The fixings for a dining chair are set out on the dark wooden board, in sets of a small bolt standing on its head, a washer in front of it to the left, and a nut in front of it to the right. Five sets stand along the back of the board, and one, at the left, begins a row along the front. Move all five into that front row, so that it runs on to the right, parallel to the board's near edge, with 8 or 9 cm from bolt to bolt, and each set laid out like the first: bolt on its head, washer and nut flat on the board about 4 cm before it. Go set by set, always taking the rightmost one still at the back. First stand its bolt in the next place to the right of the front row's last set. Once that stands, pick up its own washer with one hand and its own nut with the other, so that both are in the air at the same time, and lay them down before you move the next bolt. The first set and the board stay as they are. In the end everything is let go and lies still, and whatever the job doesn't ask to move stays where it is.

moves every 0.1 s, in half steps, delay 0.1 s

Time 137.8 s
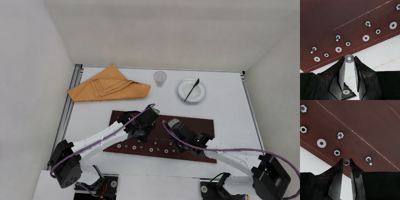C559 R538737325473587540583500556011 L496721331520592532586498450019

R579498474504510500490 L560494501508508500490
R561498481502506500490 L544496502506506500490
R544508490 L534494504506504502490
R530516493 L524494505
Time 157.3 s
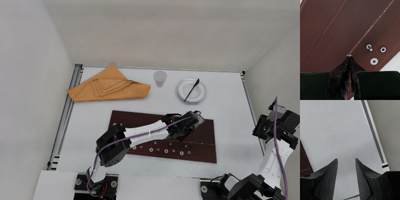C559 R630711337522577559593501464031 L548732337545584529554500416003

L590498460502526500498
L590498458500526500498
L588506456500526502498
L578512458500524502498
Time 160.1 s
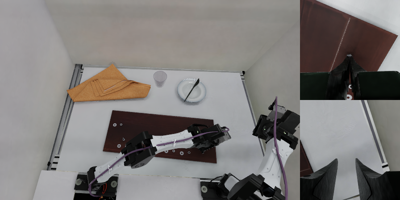C559 R630711337522577559593501464031 L574742326551584517532500405003

L498498504
L498496502
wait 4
L498502500
L498506500
L498506500
L498506500
L502504500500500500530
L502502502500500500530
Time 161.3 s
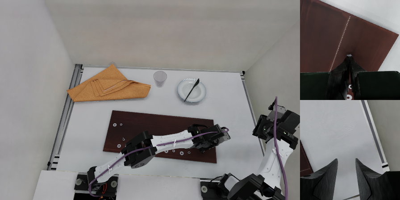C559 R630711337522577559593501464031 L574742326551585517532500405007

L502502500500500500525
hold
hold
hold
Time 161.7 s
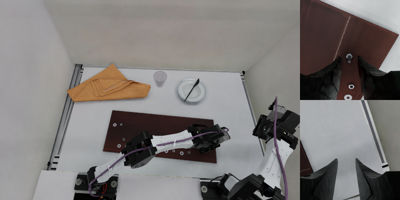C559 R630711337522577559593501464031 L574742326551585517532500405032

hold
L502484502
L502466502
L502436500
L500410500
L496424498
R490502500 L478454499498498504500
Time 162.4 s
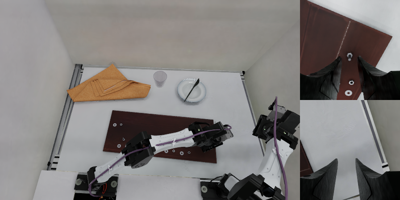C559 R630711337522577559593501464031 L577732327554582518532500405032

R478502503500496500500 L460488500496494508500
R458504504500492500500 L438496505496490508500
R442498509500488498500 L424486512496484504500
R422498512502486498500 L417456526500478496500
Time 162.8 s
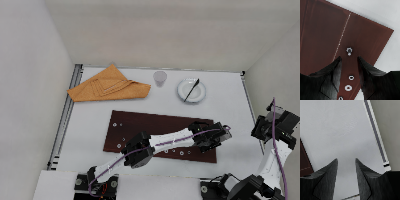C559 R626712337520578559594501467031 L568740325544588515532500405032

R414500510502486500500 L426428542503472486500
R410506506500486500500 L428424547505468482500
R412506506500488502500 L424436546505468484500
R414506506500490502500 L420452540503468486500
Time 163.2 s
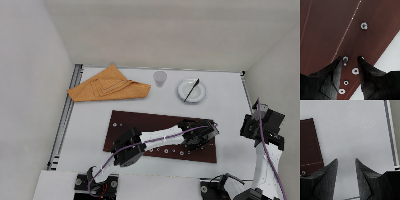C559 R612712339513577562598500479031 L555736330543588520542500409032

R416508506498490502500 L418462538504468490500
R416508506498492500500 L418464538504468490500
R416506506500492500500 L420460538504468490500
R418506506500492500500 L418460538504468490500
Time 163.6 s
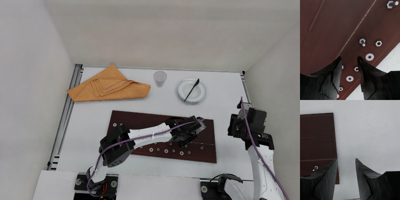C559 R597714340506578562600501490031 L541736334539588525553500415032

R420504506502494500500 L416462538504468490500
R422502510502494500500 L414466536504468490500
R422504512502494500500 L412470534504468492500
R423504516504494500500 L412472534504468492500
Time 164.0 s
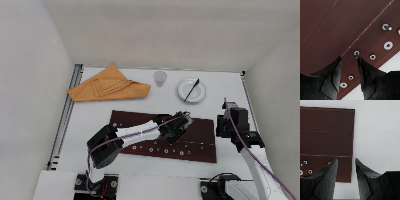C559 R583715340499579562600501500031 L527735338536588530564500423032

R421506520504494500500 L412472534504468492500
R419504522506492500500 L412474534504468494500
R419502522506492500500 L409476532504468494500
R417498524508492500500 L409478532504470496500
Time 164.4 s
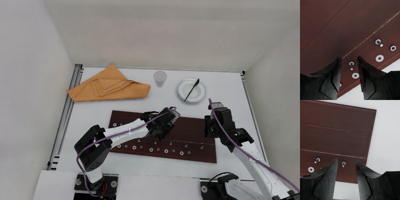C559 R570718340494580560600500510031 L514734343532588534573499432032

R415492526508492502500 L407482530502470496500
R411486530510492502500 L407482530502470496500
R410478534512492503500 L407484528502470496500
R406474539514492505500 L407484524502472496500
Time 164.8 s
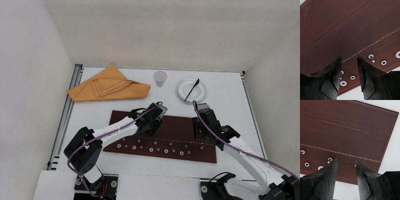C559 R557722341490582557598498519031 L499734347527588538582499443032

R404474537514490507500 L409486522502474496500
R404476537514490505500 L409486522502474498500
R402476535512490505500 L409488522500474498500
R399476533512490507500 L409490520500476498500
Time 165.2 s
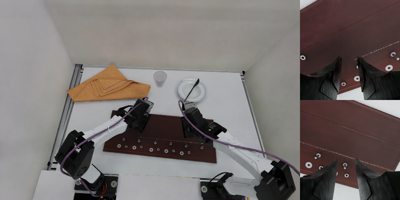C559 R544723343485581556596498528031 L485733352521588542590499456032

R397476533512488507500 L407492516498478500500
R397478531512488507500 L406494512498480500500
R395478531512488507500 L408494512498480500500
R395478529510488508500 L406496508498480500500
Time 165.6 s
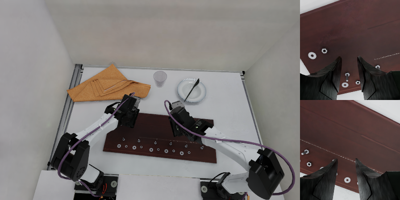C559 R530724345480581555593498536031 L471733357515588544595499469032

R395480527510486508500 L408500508496480500500
R395480527510486508500 L412510506496482500500
R393482525510484508500 L416520508496484500500
R391482523508484506500 L434540503496488500500
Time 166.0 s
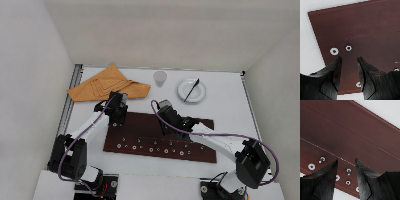C559 R517726347475580554590499543031 L457735360509589545598500481032

R389482521508482506500 L452552504498492500500
R393482519508480506500 L476554503
R404484513506482506500 L490546502
R418482510506484506500 L498528504
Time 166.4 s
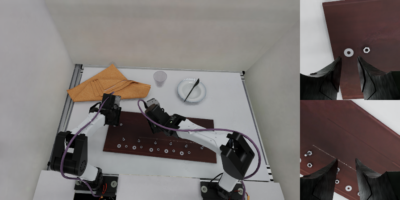C559 R503727350471580553586499551031 L451743360506590543599500485032

R426482508506486506500 L498516506506500498500
R436482505506486506500 L498510504
R442482505504488504500 L498510500
R448484502504488504500 L498510498
